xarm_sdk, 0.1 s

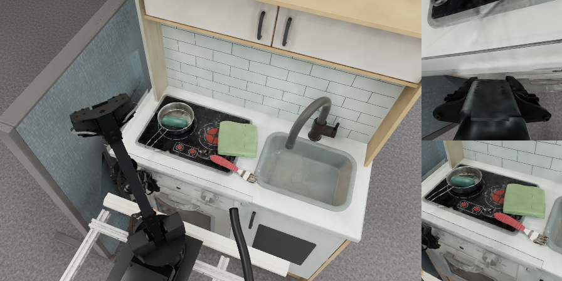R 172 155 2, 49 28 -83, 2 -95 -31, 40. Camera -183 -186 859, 52 21 -82, 38 -92 0
arm.set_servo_cartesian([171.6, 155.2, 1.5, -159.8, -28.0, -8.5])
arm.set_gripper_position(675)

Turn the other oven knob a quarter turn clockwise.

arm.set_servo_cartesian([175.1, 148.2, 1.6, -145.7, -24.8, -15.9])
arm.set_gripper_position(491)
